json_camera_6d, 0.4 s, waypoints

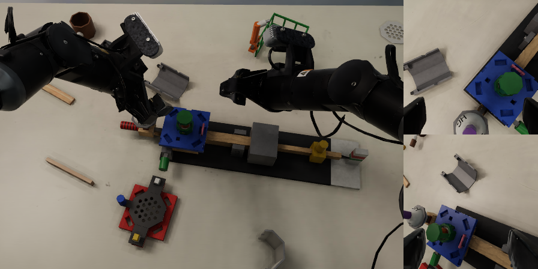R 74 -75 631, -55 -9 83, 83 6 55, 77. L -86 -80 643, 47 10 88, 52 77 -36, 89. Camera 705, 1 -44 -90
{"right": {"position": [0.074, -0.075, 0.631], "rotation": [0.094, -0.995, -0.041, 0.830, 0.055, 0.554], "gripper": 0.077}, "left": {"position": [-0.086, -0.080, 0.643], "rotation": [0.715, -0.625, -0.315, 0.517, 0.775, -0.364], "gripper": 0.089}}

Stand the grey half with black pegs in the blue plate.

{"right": {"position": [-0.010, -0.130, 0.699], "rotation": [-0.371, -0.890, -0.267, 0.744, -0.456, 0.488], "gripper": 0.076}, "left": {"position": [-0.150, -0.040, 0.682], "rotation": [0.717, -0.604, -0.347, 0.521, 0.796, -0.310], "gripper": 0.090}}
